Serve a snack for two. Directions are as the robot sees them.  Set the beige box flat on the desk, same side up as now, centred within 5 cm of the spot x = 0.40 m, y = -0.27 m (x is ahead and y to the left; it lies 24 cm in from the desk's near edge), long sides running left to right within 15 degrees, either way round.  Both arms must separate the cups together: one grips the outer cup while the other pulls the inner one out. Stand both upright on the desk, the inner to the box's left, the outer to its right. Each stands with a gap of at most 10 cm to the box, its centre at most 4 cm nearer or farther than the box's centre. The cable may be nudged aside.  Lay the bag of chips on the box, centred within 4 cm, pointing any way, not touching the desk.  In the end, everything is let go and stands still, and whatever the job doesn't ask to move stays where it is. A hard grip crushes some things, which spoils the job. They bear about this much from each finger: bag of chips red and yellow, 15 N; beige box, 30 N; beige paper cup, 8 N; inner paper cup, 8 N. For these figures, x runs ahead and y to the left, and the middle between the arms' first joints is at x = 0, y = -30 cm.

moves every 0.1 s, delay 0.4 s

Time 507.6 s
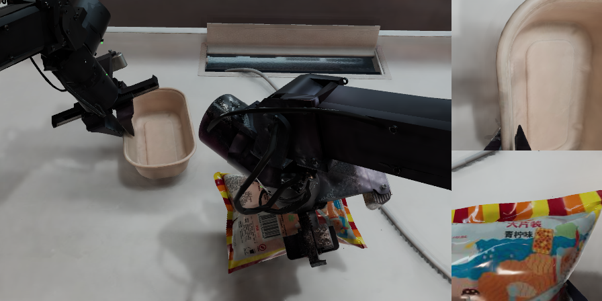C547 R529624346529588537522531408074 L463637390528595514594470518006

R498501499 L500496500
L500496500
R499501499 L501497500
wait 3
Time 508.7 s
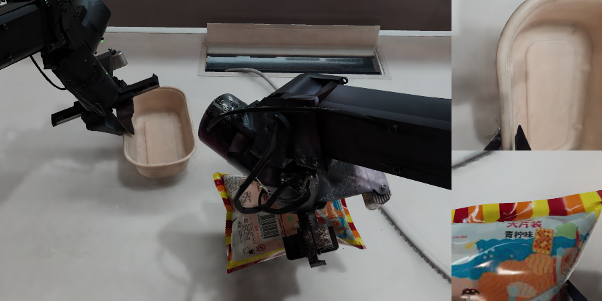C547 R529624346529589536522531407074 L463636390527595515594470518006

R512485502501468500500 L516498462501464500500
R511486503501465500500 L519499463502461500500
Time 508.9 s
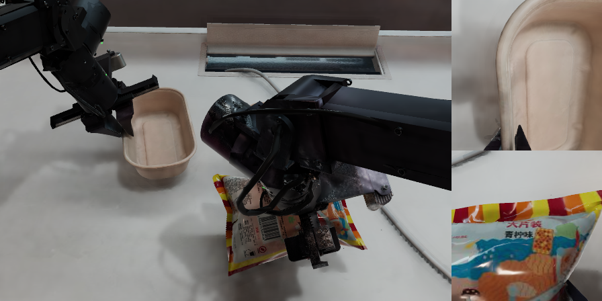C547 R529624345527589537524531408074 L463636388526595515593471521006

R506491503500464500500 L522502465502459499500
R502493503500464500500 L524504466501458499500
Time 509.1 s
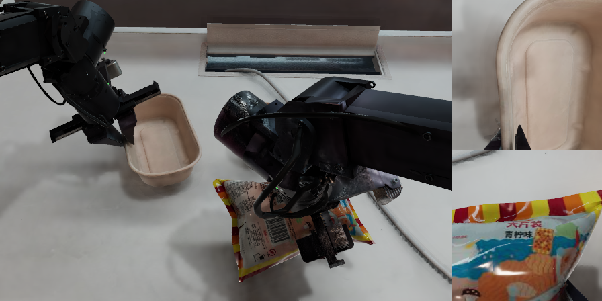C547 R531622345522589540535531412074 L465636382524595518590471534006

R498496503501463500500 L528506469501458499500
R497497502501463500500 L530508470501458500500
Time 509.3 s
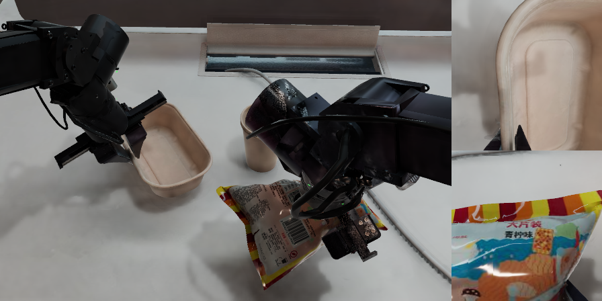C547 R534619344513589544551531420074 L468635373518595524581472552006

R496497502501463500500 L528512474500461501500
R496497502501463500500 L526516477499463501500
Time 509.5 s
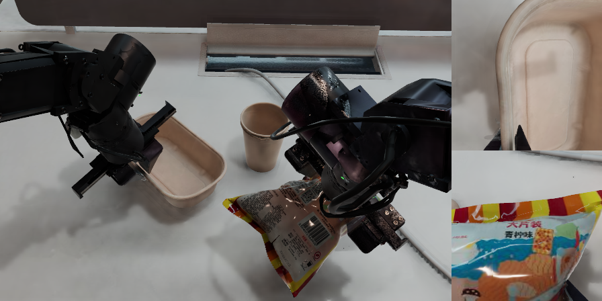C547 R537617344501590544570531436074 L475635363509595529561472574006

R497497501502463501500 L515518486500474501500
R497497500502463501500 L506519492500483502500
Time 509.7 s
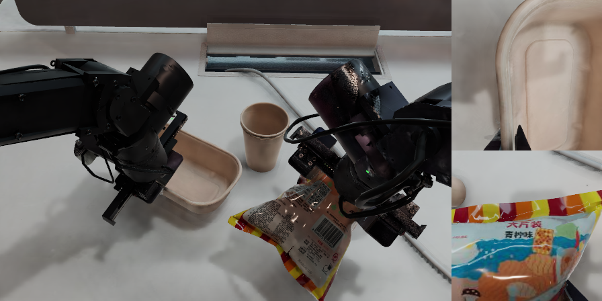C547 R537616344493590543580531449074 L480635358504595531547470583006

R497496500502465501500 L499515498500492502500
R497496500501466501500 L496510501500496502500
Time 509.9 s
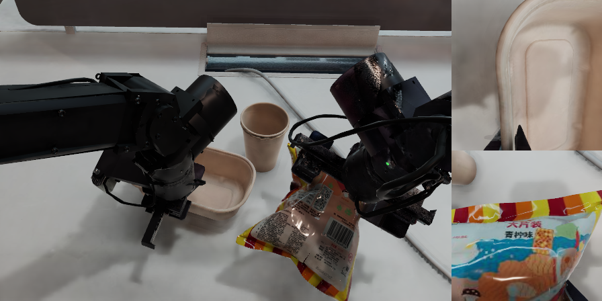C547 R537616343481590539591531472074 L488637352495595531522471593006

R496498500500473501500 L497506501501499502523
R496499499500480501500 L497506500500500502523
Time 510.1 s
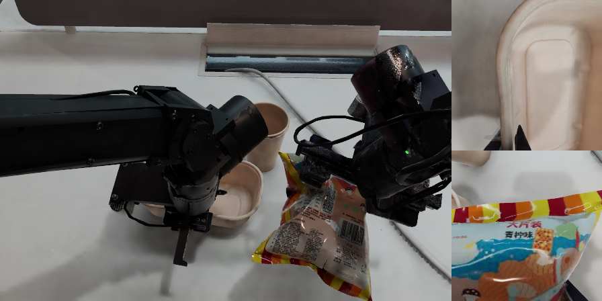C547 R538615343473590534595532493074 L491640350492595531512470595006

R497499499501489502500 L496506500500500502514
R496499500501494502500 L497505499
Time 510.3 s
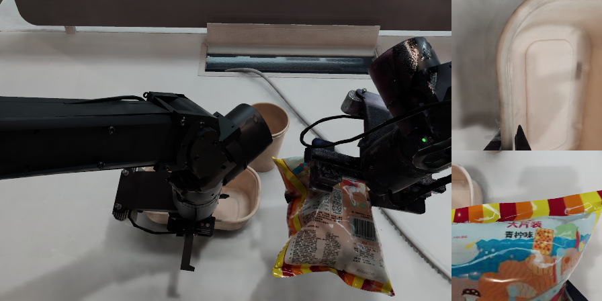C547 R538615343466590528594532512074 L491641350491595530509470595006

R496499501500498502500 L497505499
R497499501 L497504500
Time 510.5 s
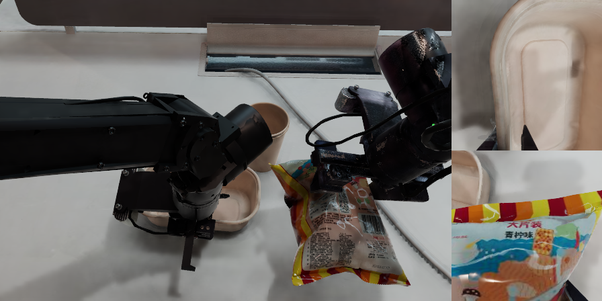C547 R539615343464590524593532520074 L491642350491595531509470595019

R497499501 L497504500
R497499501 L497504500
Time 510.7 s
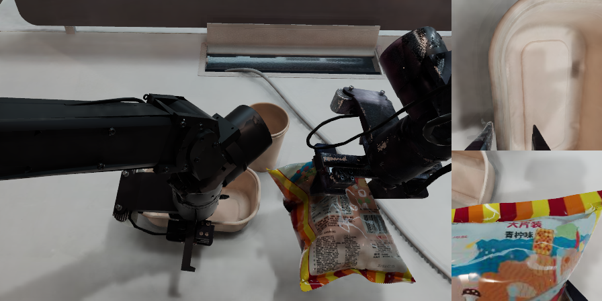C547 R538615343462590522591532527074 L491642350491595531509470595027

R497499501 L497504499
R497499501 L497504499
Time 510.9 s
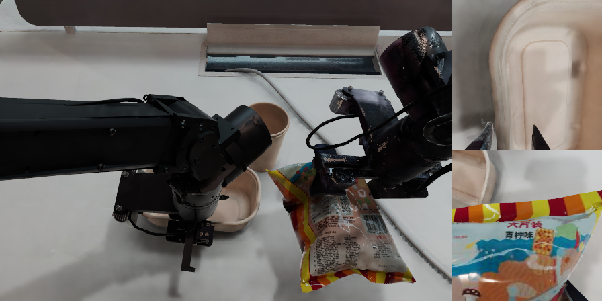C547 R539615343462590522591532527074 L491642350491595531509470595027

R496499501 L497504500
R496499501 L497503500
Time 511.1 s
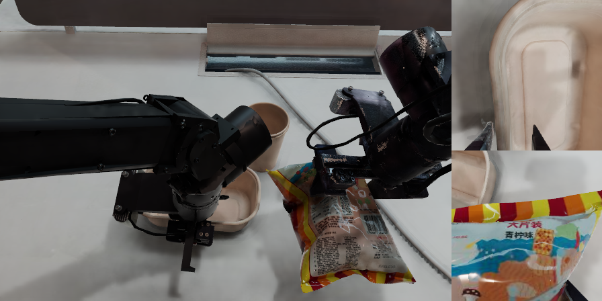C547 R539615343462590522591532527074 L491642350491595531509470595027

R497499502 L497503500
R498500502 L497503500
R498499502 L497503500
R497499502 L498497498
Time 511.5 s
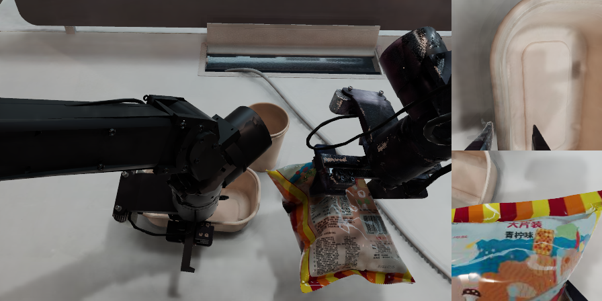C547 R538614343462590522591532527074 L491642350490595531509470595027

R497499501 L498491496
R498499501 L498477493500501502500
R498499502 L498465491501502502500
R498499502 L487463495506510504500
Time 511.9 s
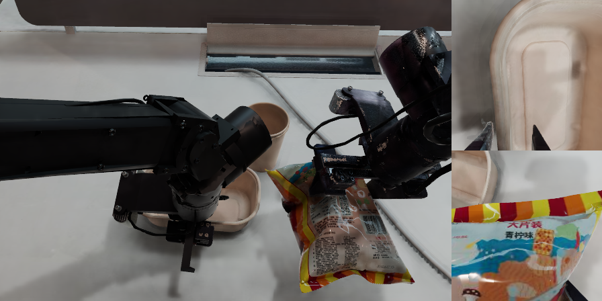C547 R538614343461590522591533527074 L490642350490595531509470595027

R498499501 L475466499509518506500
R490498504501497501500 L464471507514528508500
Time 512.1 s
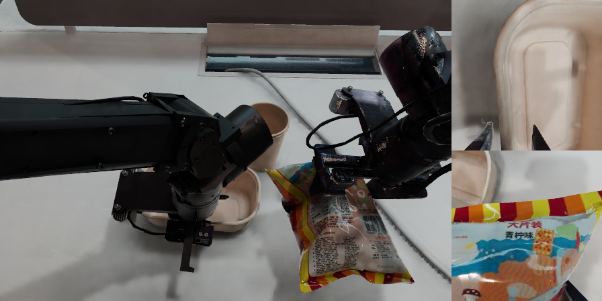C547 R538614343461590522591533527074 L491639349490595531510470595027

R482496506501496501500 L459474512517534509500
R465493512501493501500 L459475515520537510500
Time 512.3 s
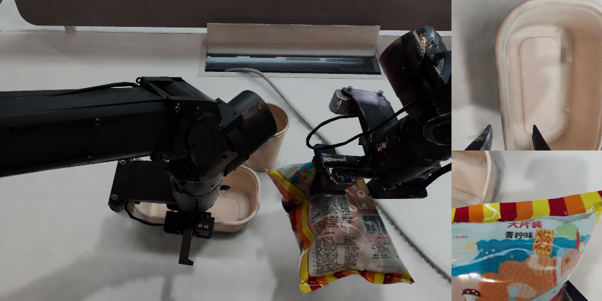C547 R538614343461590522591533527074 L490630347492594534513467594027

R453491515500491501500 L462474516521538510500
R445490518500490501500 L474479513520540509507
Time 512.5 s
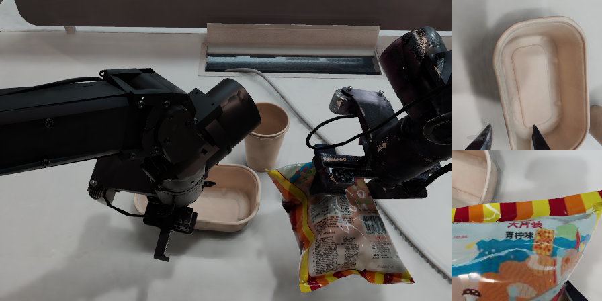C547 R538614343461590522591533527074 L484624347495591542529461588027

R444490517500490500500 L483482511519540509507
R446495519500491500500 L492487508519540509513
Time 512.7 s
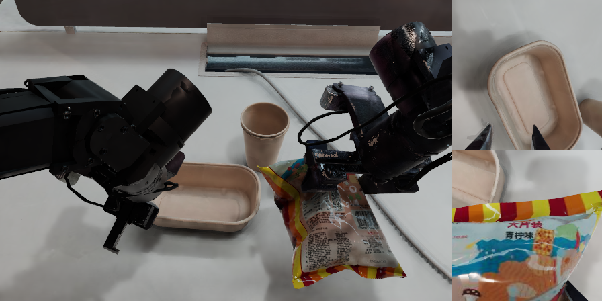C547 R532613345460589520589533531074 L474620350500585553548454574027

R450500520499492500500 L496488506520540509510
R459512524499495500500 L499489505521540509514
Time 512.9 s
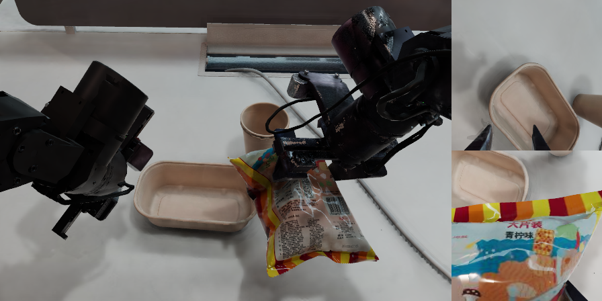C547 R524612348459589518587533536074 L468616352507580559562449560029

R465521526 L500488505522540508510
R474526525 L500488504522541508514
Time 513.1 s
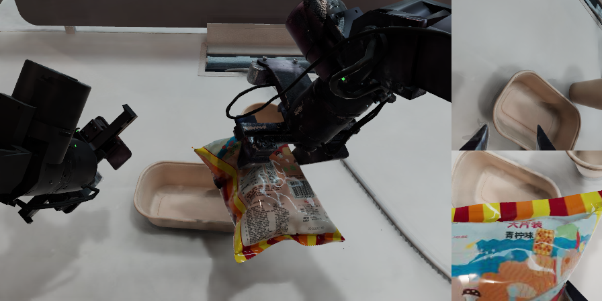C547 R511609353457589515584533544074 L464613354522572565578447532038

R479527523 L499488502522541508510
R487522516 L499489501521540508514
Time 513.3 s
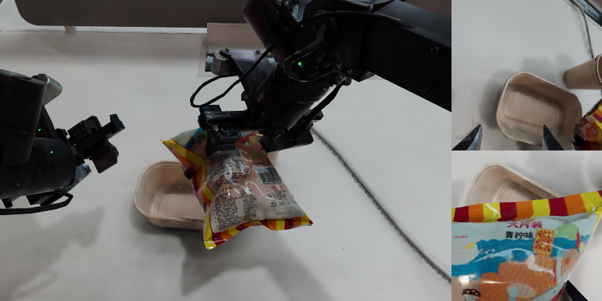C547 R502611358457589513582533547074 L463611356534566566586449507046

R492517511 L499488500521540507509
R496509506 L499488499521541507513
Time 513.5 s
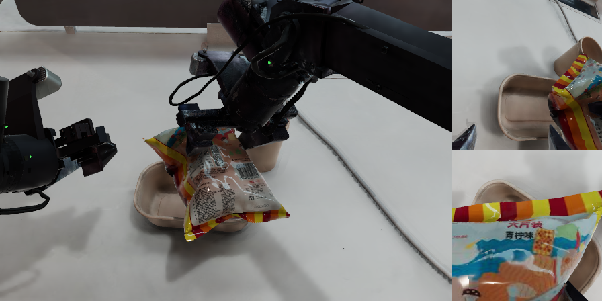C547 R497617362457590511582533547074 L462609357548560564586453480055

R497508504 L498490497521541507510
R498508502500500500515 L497491496521539506513
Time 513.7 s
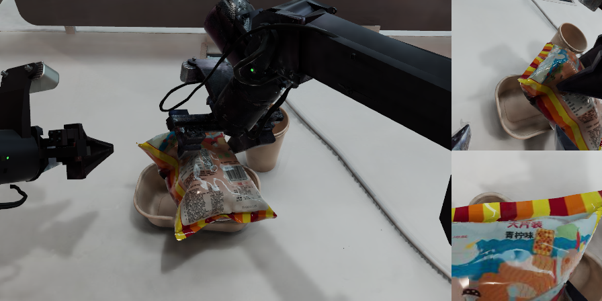C547 R495622365458590511582533547074 L461607358560556558580460456064

R499508501500500500514 L497492495519538505509
R499507500500500500509 L499494495515529503508
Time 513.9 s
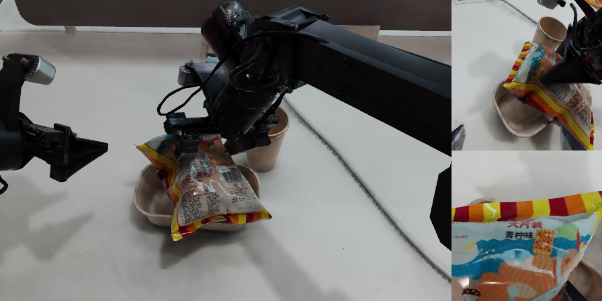C547 R494623366457589512582533547074 L461605358568553551572467439070

R499503501 L500496493511521501500
L501497495506512499500
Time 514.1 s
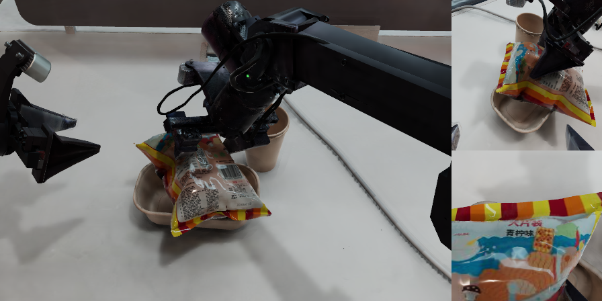C547 R494623367456589513582534547076 L460603359576551540556479420078

L502497497503505498500
L502498499501502497500
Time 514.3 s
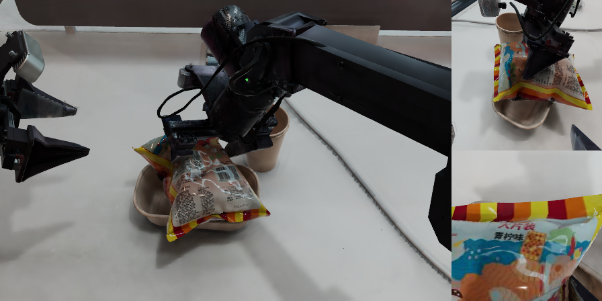C547 R494625366457589512582534547086 L459601359582551528538490408085

L502498500500501497500
L502497500500501497500
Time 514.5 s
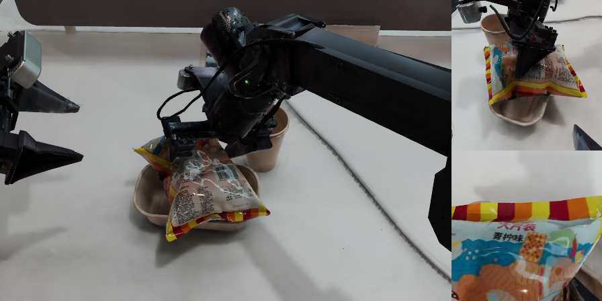C547 R494625366456589512582534547087 L460601357584551520525497403087

L501497500500501497500
L501498500500501497500
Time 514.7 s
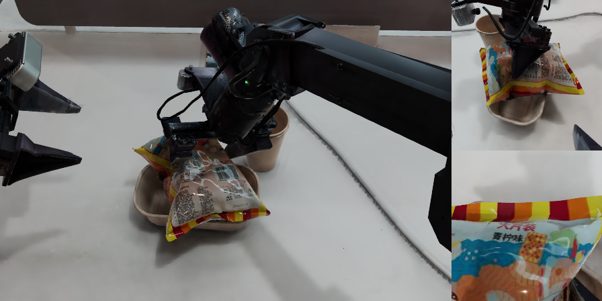C547 R494625366456589512582534547087 L460601357584551520525497403087

L502498500500501497500
L502498500500500497500
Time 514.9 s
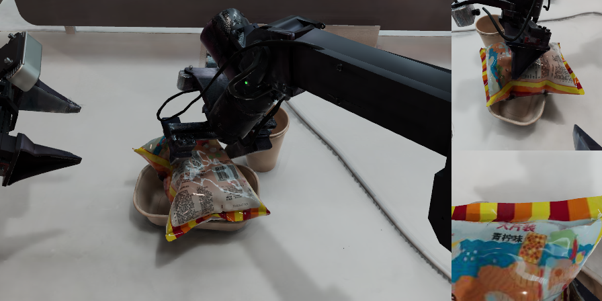C547 R493625366456589512582534547087 L460601357584551520525498403087

L502498500500500497500
L502498500500500497500
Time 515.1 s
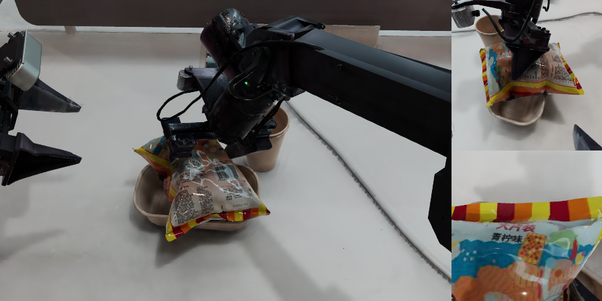C547 R493625366456589512582534547087 L460601357584551520524498403087

L501498500500501497500
L501498500499501497500
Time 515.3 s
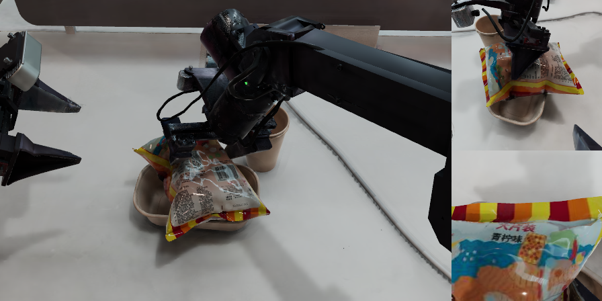C547 R493625367456589512582534547087 L460601357584551520524498403087

R503493499 L502498499499501497500
R506487498 L502498500500500497500
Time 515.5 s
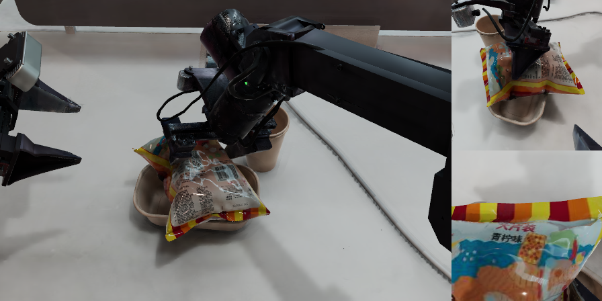C547 R493625367456589512582534547087 L460601357584551520524498403087

R516475496501499501500 L502498500500500497500
R523466495503497502500 L502498500500500497500
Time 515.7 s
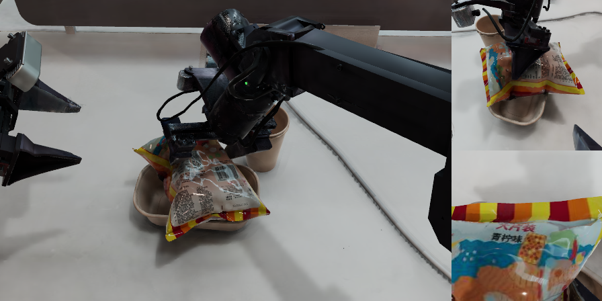C547 R493625367456589512582534547087 L460601357584551520524498403087

R537470494510493508500 L501497500500501497500
R549480494515489513500 L501497500500501497500
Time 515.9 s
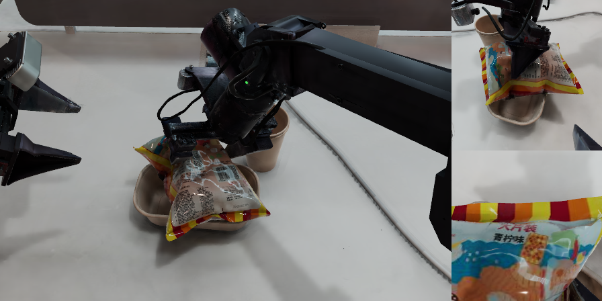C547 R495624366457589513582533546087 L460601357584551520524498403087

R559487500522486517500 L502498499500501497500
R561488503528484520500 L502498500499500497500
